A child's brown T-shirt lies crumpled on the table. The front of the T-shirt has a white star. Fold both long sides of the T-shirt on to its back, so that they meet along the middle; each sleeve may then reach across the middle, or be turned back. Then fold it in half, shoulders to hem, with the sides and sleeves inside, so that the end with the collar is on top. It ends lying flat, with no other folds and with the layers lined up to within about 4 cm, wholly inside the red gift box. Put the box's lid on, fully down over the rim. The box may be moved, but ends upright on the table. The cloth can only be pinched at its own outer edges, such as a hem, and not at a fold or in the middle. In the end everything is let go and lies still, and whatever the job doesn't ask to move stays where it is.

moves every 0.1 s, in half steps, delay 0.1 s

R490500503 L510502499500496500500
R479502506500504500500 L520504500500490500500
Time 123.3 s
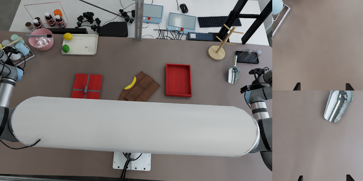C567 R711815384496600501598504517088 L305803407504600498595496470087

R449504515500508500500 L548508497500476500500
R420506524500512498500 L574512497500464502500
R377508537500520498487 L614518494500446502487
R342512548500526498487 L646524493500430502487
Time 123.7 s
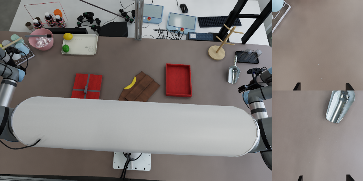C567 R704816386496600501599503513088 L311805406504600498598496481087

R305514558500532498478 L682530492500412504478
R278518567500536498478 L708534491500400504478
R258518571498540498477 L726536489500390504475
R246520572498542498482 L736538488500386504482
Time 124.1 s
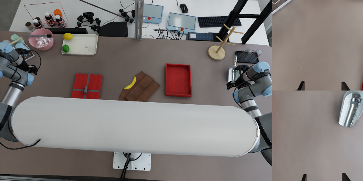C567 R681818393498600501600502499069 L333808406502600499599498517070

R240520573498542498479 L744538485500382502477
R238522573498544498482 L752540487500378502482
R236522573498542498480 L758540486500376502478
R236522573500544498483 L764542485500372502483
